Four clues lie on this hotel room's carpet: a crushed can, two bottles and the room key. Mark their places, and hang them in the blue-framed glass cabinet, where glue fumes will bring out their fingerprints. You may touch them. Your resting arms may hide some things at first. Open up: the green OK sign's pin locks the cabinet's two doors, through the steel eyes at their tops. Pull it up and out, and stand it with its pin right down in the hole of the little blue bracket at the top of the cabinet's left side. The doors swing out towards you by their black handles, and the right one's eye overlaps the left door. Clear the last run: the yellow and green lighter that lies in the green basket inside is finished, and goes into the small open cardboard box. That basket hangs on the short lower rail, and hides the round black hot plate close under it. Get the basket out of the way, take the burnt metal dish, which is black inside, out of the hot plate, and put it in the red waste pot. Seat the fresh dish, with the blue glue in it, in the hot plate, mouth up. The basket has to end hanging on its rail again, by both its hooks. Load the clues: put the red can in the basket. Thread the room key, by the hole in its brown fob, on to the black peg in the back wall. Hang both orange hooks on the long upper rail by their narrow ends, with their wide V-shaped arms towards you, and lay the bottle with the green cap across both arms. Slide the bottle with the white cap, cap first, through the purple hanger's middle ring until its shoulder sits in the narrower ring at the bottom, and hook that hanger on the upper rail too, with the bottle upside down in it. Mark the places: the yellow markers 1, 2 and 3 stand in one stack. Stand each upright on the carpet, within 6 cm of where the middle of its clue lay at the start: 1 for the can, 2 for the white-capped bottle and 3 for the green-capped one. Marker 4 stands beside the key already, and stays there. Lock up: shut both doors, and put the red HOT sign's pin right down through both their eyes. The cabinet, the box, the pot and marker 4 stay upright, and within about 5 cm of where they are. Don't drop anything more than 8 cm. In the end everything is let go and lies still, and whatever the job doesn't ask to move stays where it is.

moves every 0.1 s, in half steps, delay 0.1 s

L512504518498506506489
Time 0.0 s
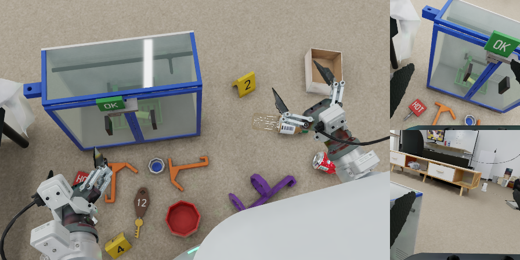C570 R549685351449485585585480548101e596687198 L439694307475543587590477537101e468679155

L524508535497512512489
L539514562497518518492e404532551
L550518577496524522500e384538573
L556518579496526522500
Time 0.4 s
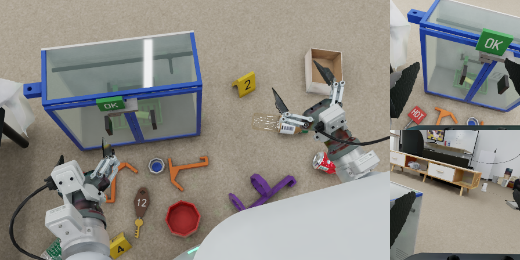C570 R549685351449485585585480548101e596687198 L446697318481543588596488526091e458683163

L549516575496522522500
L537514557496516515500e434520569
L525510540497512510500e436506554
L513504520500506506500
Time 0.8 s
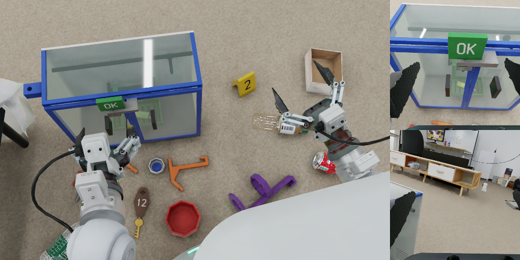C570 R549685351449485585585480548101e596687198 L454699329487543589599499515091e445688175

L504502507
hold
hold
hold
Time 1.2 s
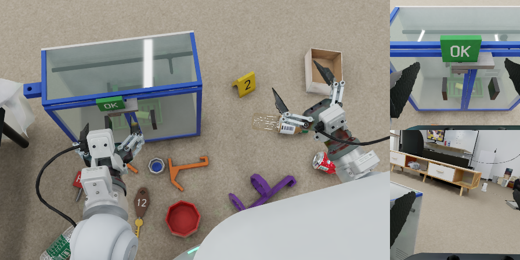C570 R549685351449485585585480548101e596687198 L455700330487542590599500514091e442689178

L495508519499500502481
L495514536499500502481
Re552486507 L494522548500500500486
Re567482512 L495524550e465508555
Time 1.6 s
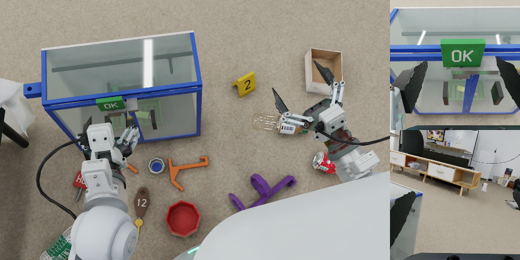C570 R549685351450484585586480547101e597687198 L454702336487542590599501514074e440690183

R495504497 L495522544e456500550
L495516536
Re554482514 L499510518498500499460
Re566478517 L500504506498500499460e472490513
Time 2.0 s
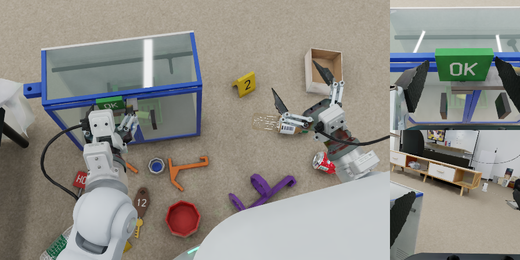C570 R549685351449484585586480547101e604685199 L453705343487542590599501514064e435691190

R497504497 L502500501500500500460e462484511
L500500500499502502460
L500500500500500500460
Re531488508 L500500500500500500460
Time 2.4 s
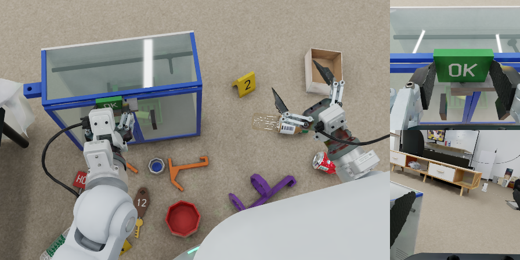C570 R549685351449485584585480548101e609683201 L453705343487543589599501514056e431689192

R488508499485500500500e533484507 L500480500e479492509
R473514499473500499500 L500460500
R455508497463500500500 L499438502
R449512497454500500500 L499434502e466486526
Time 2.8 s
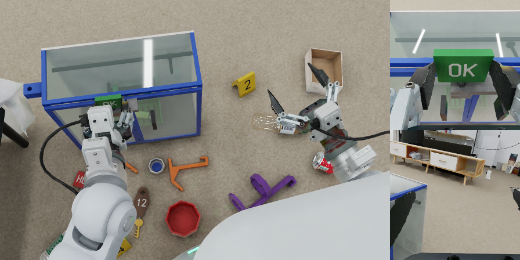C570 R545690351450502586586489550101e613682202 L453700342487544589599501514056e429689195

R443506495452500502500e510512534 L493428504e454480533
R443502497452500502500e504528555 L486426507
R441504497452498500500 L444450516
R442504499452498500500 L400476525e418436499
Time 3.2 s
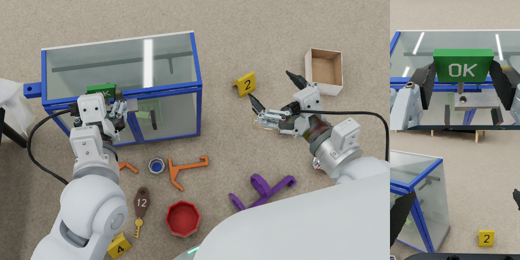C570 R534696349450535579586509551101e616685213 L450688344488543590599500513056e421684198

R443504504454500500500 L370494530e401416492
R444510502456498495500 L368498531
R444532492453500490500e606428735 L370500532
R443544489452500487500e542450710 L368500531e436422498
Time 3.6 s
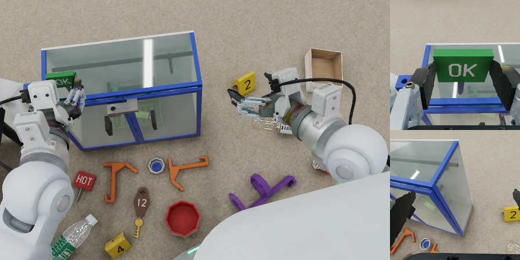C570 R523697349448554566585527545101e624685241 L425688350488543590599500513056e407671198

R443548487460504485500e487484660 L386508526e444426502
R443544489473506487500e446514610 L401518522
R434542483482506489460 L436526514
R438544484489508489460 L449520511
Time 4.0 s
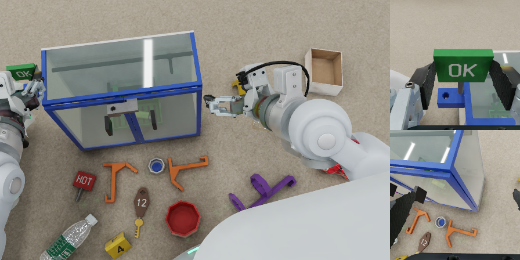C570 R511706347456571554589529534093e620684266 L407690354487543590599501514056e400662198

R434548476497510489460e432524540 L476508506e482474504
R434552474503512488476e438516539 L489502501e481470503
R433558466510510484489 L496498499
R431562463513512481500
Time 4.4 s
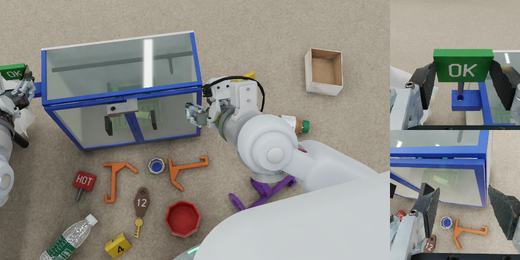C570 R497714343466572560594522527051e604691272 L404692355487543589599501514056e398659198

R428568458515514481500e405532498
R428566460517514482500e403528491
R434568462518512480500 Le489482503
R437566463518512480500 Le489480503
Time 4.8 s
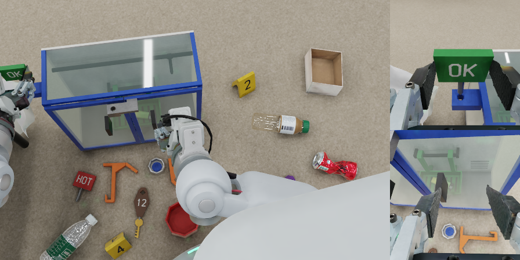C570 R482724336480566572598510519051e585697270 L404692355487543589599500514056e397658198

R458556470513510483500
R471544478509508488500e443514458
R494524492506506491500e472510466
R505520489497502495500
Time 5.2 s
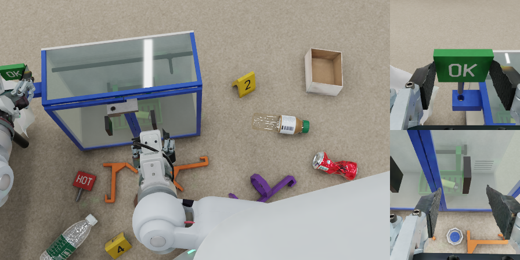C570 R473732332488561578599501514051e572699265 L403692355487543589599501514056e396656199

R514506502
R514504502
R514506502
R514506502
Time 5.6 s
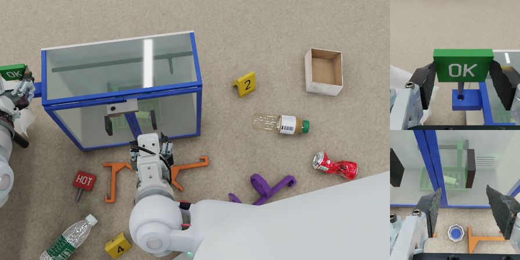C570 R474732332488562578599501514051e571700264 L404692355487543589599501514056e396656199

R508504500
R504502499
hold
hold
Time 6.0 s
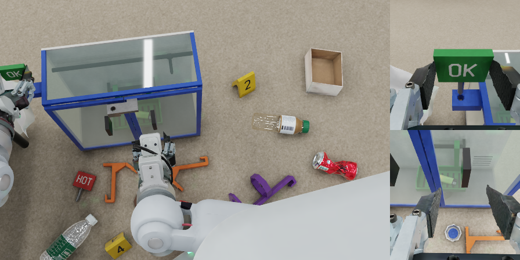C570 R475732332489562578599500514051e572700264 L404692355487543589599501514056e396656199

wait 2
L500506500
L502510501
L502516501
L500518500
L500518500
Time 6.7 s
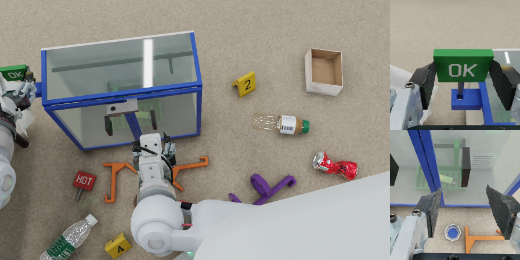C570 R475732332489562578599500514051e572700264 L404693355487542590599501514056e396657199

L500518500
L502520499
L501520498
L501520498e498498499
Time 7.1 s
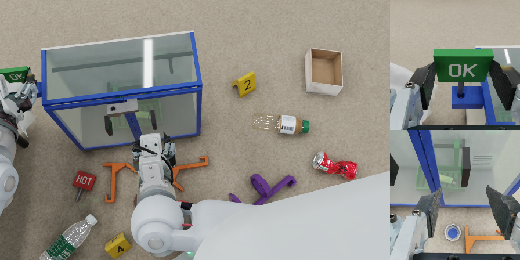C570 R475732332489562578599500514051e572700264 L404696355487542590599501514056e397657199

L501520498
L501518498
L500516500
L500518500
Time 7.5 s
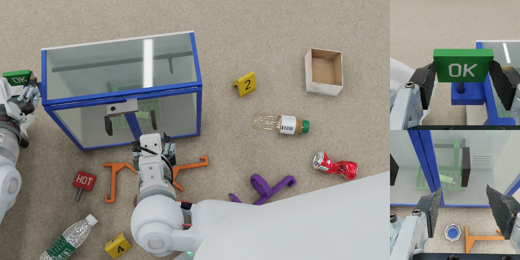C570 R475732332489562578599500514051e572700264 L404699355487542590599501514056e397657199

L500518500
L500518500
L501518498
L501518498
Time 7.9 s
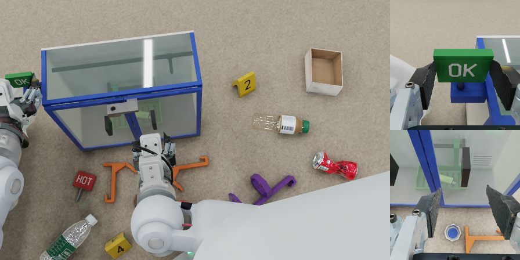C570 R475732332489562578599500514051e572700264 L404701355487542590599501514056e397659199

L501518498
L500520500
L500520500
L501514498
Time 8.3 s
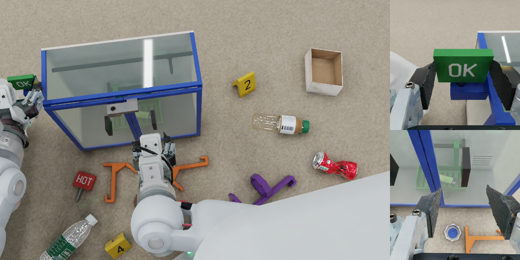C570 R475732332489562578599500514051e572700264 L404704355487543590599501514056e398659199

L501506498
hold
hold
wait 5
R500508523500500500473
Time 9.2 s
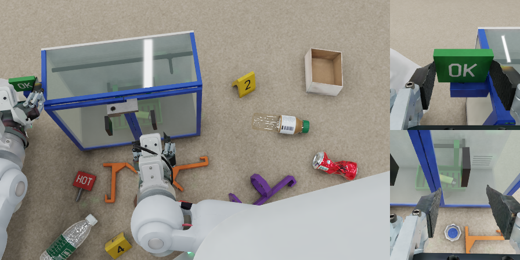C570 R475732332489562578599500514051e572699264 L404705355487543589599501514056e398660199

R498514545500500500473
R501514558502502499480
R500510554502502499495e492498508
R498506531500500500475e492500498 L500500500500500500515
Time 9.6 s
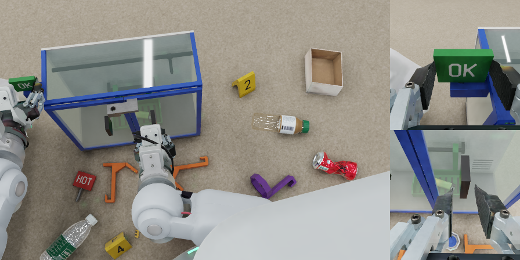C570 R474735340490562578599499514024e571699266 L404705355487543589599501514056e398660199

R499500512499502502475 L500500500500500500515
R498500501499500502484 L500500500500500500514
R499500502500500500491 L500500500500500500505
R499500502500500500491 L503494480
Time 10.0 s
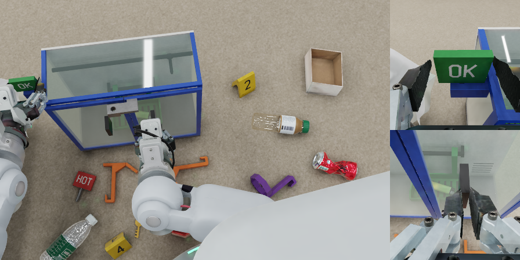C570 R474735342489562578599500514010e571699266 L404705355487543590599501514069e398658198

R499500502500500500491 L507488458
R506500487500486500491 L521486437496498499481
R511500474500472500491 L535486429495494497481
R521500460500462500491 L564498438491488496486
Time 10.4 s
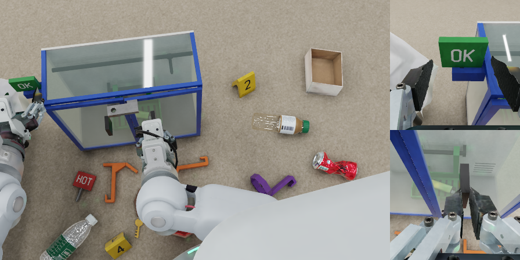C570 R475735340482562576597500523010e578698267 L406703344485544588599500517055e397655193

R526500457500458500490 L586514448487482494495
R532500457500456500490 L599530462486488492500e536570503
R534500457500454500490 L595538469486496492500e535564509
R539500461500454500490 L578548477485504496500
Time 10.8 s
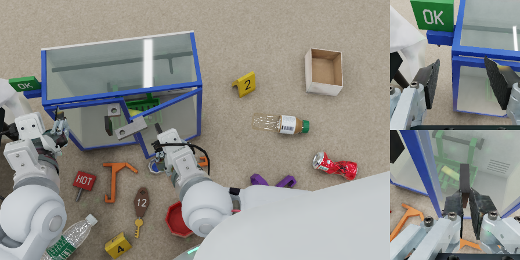C570 R481735331459562567586500551010e601691272 L422709335478554581596499527051e401661192

R541500463501454498490 L575558481482510497500
R544500468501456498490 L569566483480510497500
R545500472501456498490 L569568483480510497500
R548500475500456500490e588404534 L564566484482510497500e500512533
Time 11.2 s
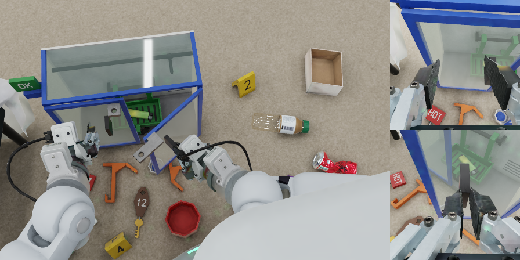C570 R488735325440562551565500576010e622676278 L437722331485565575598500520051e405668195

R549500480500456500490 L560562485484510498500e494504538
R552502485501454498490 L542546488487510501500
R551502489501454498490 L533534492490506499500
R552502493501456498490 L515516498
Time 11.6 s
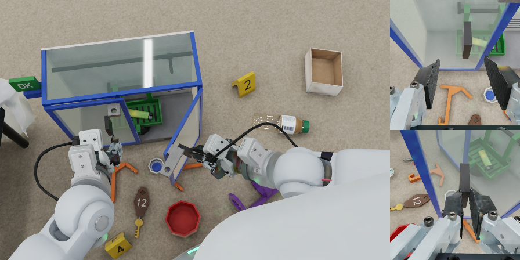C570 R498735321427562529537500593010e636659283 L446731328490572569599501514051e405669200

R552502497500456500490 L504506499e480480522
R553502502500456500490 Le472470521
R552502506500456500490 L496500501
R551502509501456498490
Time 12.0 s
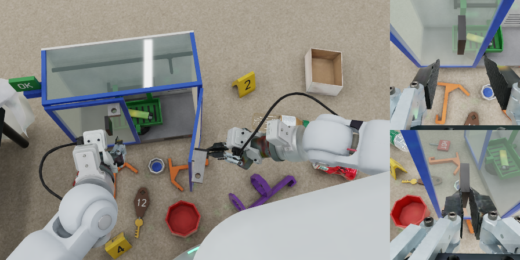C570 R508735321421561505506500600010e641649285 L447732328491572569599500514051e403668203

R550502513501456498490
R549502519500456500490e484504521 Le482480514
R546502520500456500491e474512526 Le479476517
R543502526500458500491
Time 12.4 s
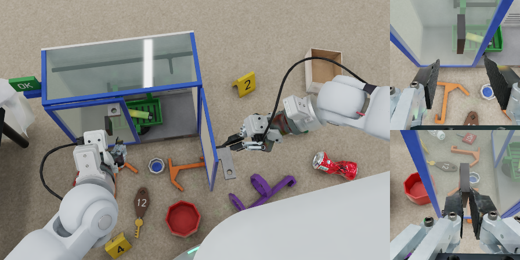C570 R518735324424562480474499597010e638647290 L447732328490572569599500514051e402667204

R542502528500456500491
R539502533500456500491
R538502535501456498490
R529502530501464498490 Le484480512
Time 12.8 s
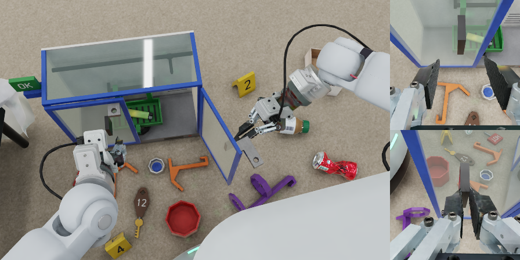C570 R526735330434562458446499584010e629650298 L447732328490572568599500514051e400665205

R522502525501472498490 Le484480514
R511502513498486499490
R505502505
hold
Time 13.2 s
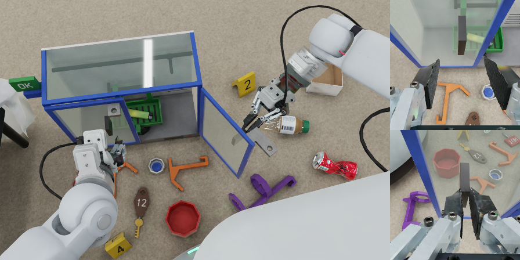C570 R529735333439561450436500577010e622651304 L447732329490572569599501514051e399663207

hold
hold
hold
hold
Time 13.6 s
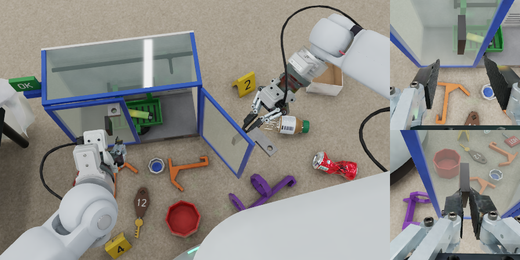C570 R529735333439561450436500577010e622652304 L447732328490572568599500514051e399663207

hold
hold
R500500500500500500514 L496506522500500500474
R500500500500500500513 L493514544500500500474
R500500500500500500511 L493516550500500500481
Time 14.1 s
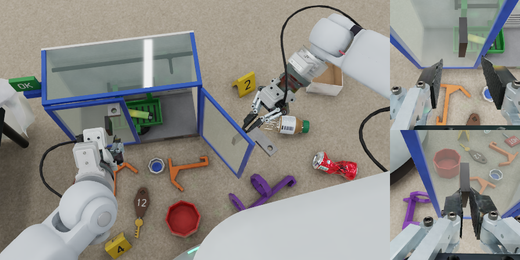C570 R529736333440562449436500577019e622651305 L446733332490572568599500514030e400664209

Re502482509 L492516545500500500494
R513484512e506472510 L497510526500500500474
R533470525 L499504510500500500475e492490516
R543474516501516498500 L502502501500502500485e488484513
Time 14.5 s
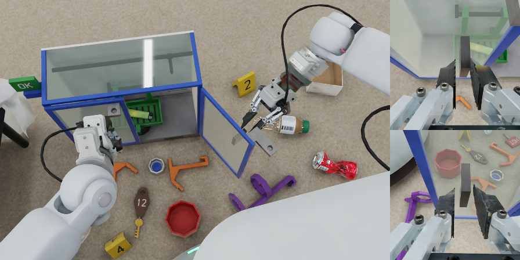C570 R532733334440561449435500576021e625648303 L446735338490572568599500514010e401667213

R543484493501528496500 L498500501499502502491
R542516437500546494500 L498500501500500500491
R529538398500562494500 L498500499500500500491
R532552362494564492500 L496500484500514500491
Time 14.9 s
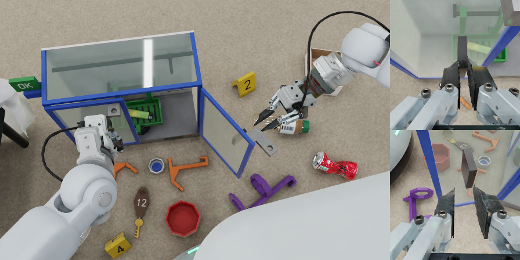C570 R540736330429566474466500594021e639640291 L446735338491572568599500513010e398663213

R528548356494564492500 L494500469500528500491
R516562376494564490500 L487500455499538502491e452410463
R509578387494562490500 L484500450499544502491e454402461
R498556413495552486526 L478500449499546502491
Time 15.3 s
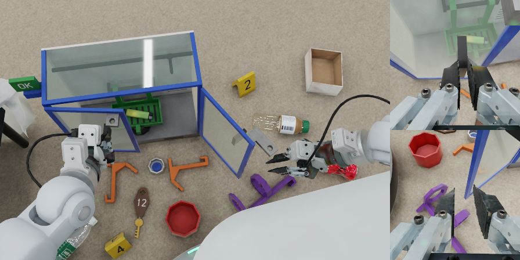C570 R545749310430570509513500599021e653631274 L444735330509572569599500487010e392651208

R498528429493544480526 L475500452500544500491
R490496458498530485520 L471500455500544500491
R489486464496520491506 L468500458500544500491
R495492480497510495500 L463500461499544502491
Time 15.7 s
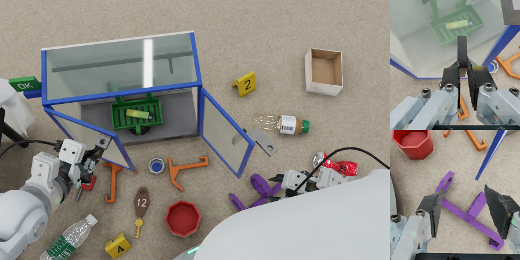C570 R545752301443579523536499593047e653631272 L439735321531572562590500456010e388637202

R497496489 L462500465499544502491
R502502494 L466500472500534500491
R503502497 L472500482500526500491
R503502497 L484500492500514500491
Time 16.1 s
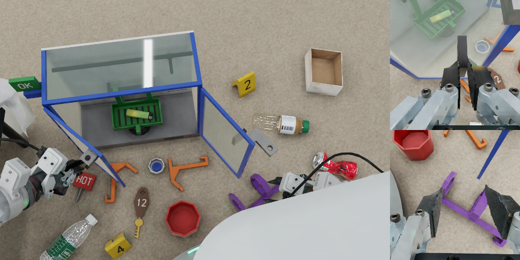C570 R544751300443579523537499593047e653631272 L433735315545572552575501434010e387632201

R501500496 L492500498
hold
hold
hold
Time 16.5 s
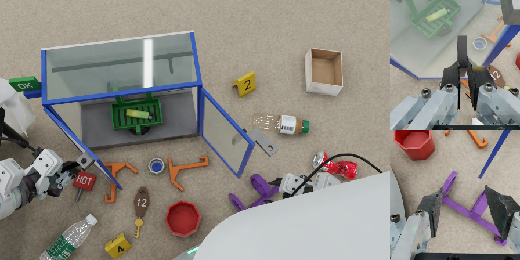C570 R544751300443579523537500593047e653631272 L433735314547572551574500432010e387632201

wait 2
L498500501500500500514
L498500501500500500513
L498500501500500500511
L504500499
L493484486
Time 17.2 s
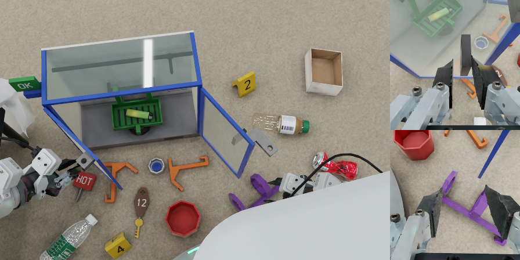C570 R544751300443579523537500593047e653631272 L432735315546572552574501433021e387630200

L484468473
L502476453502482499500
L535494439505466497500
L577518421504460493500
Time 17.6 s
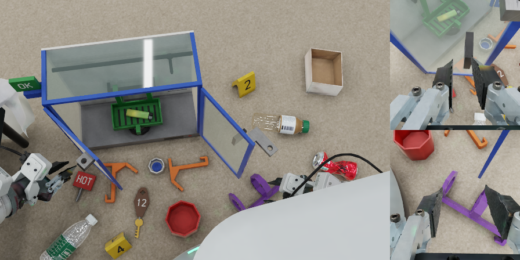C570 R544751300443579523537500593047e653631272 L430731309538570560583503444021e387624196

L592524427504454491500
L595526455504450491500
L591524483506450491500
L591518509508448492500
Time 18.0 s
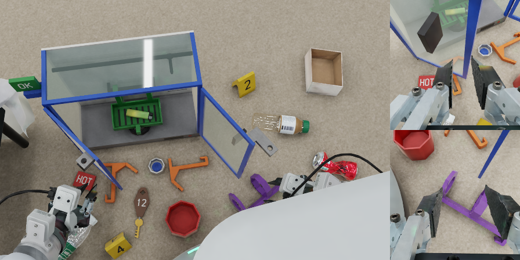C570 R544751300443579523537500593047e653631272 L444735302515565575597503478021e389629195

L586518521508446494500
L569516535508450494500
L549516542505452495500e577664522
L504516557504456499500e575630522
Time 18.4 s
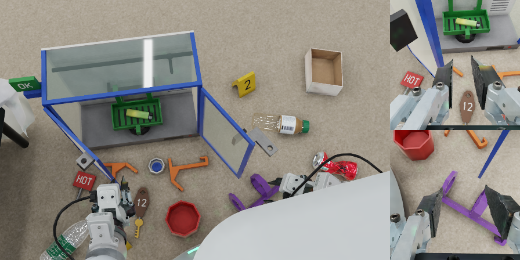C570 R544751300443579523537500593047e653631272 L456739309486561578599501516021e396656201

L478514569504460499500
L453510544502474501500
L454504517502486501500
L450504478501498502500
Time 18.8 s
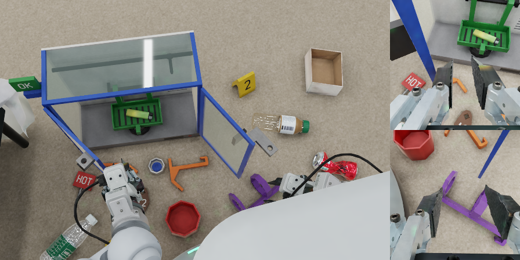C570 R544751300443579523537500593047e653631272 L450740317472559575594500535021e404669203

L450502456499504502500
L444502444498508501500
L446502446500510500500
L435502450500512500500e462408457
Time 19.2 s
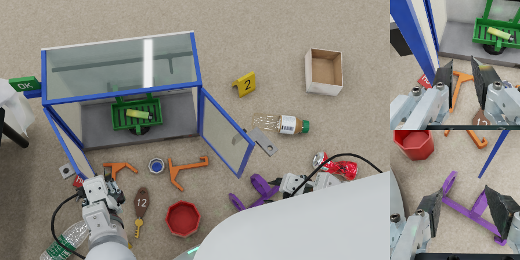C570 R544751300443579523537500593047e653631272 L439740309475559577595500530021e397656197

L432502453498512499500e467404462
L425502462498510501500
L427502470499512502500
L429502479499510502500
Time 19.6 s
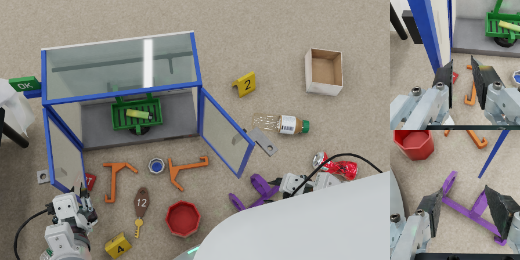C570 R544751300443579523537500593047e653631272 L426740301483559579598500521021e391639192

L432504484499508502500
L445502490500508500500
L449502491498506501500
L470502496
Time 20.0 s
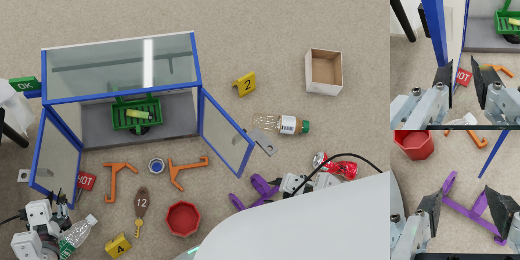C570 R544751300443579523537500593047e653631272 L415741299487559579599500516021e388629192

L488500499
hold
hold
L526504505
